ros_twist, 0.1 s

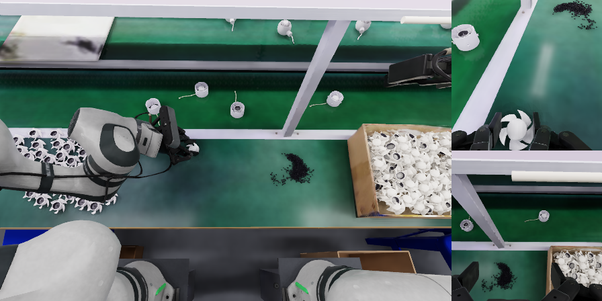R 353 -305 415, 52 -1 -86, -2 -100 -1, 89. L 411 120 29, 18 -67 -72, -97 -24 -2, 43. Camera 76 27 720, 43 -2 -90, -1 -100 2

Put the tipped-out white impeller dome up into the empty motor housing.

right_twist: {linear: {x: 0.000, y: 0.000, z: 0.000}, angular: {x: 0.00, y: 0.00, z: 0.00}}
right_gripper: {position: 0.089}
left_twist: {linear: {x: 0.074, y: 0.091, z: 0.061}, angular: {x: -0.01, y: -0.01, z: 0.09}}
left_gripper: {position: 0.003}
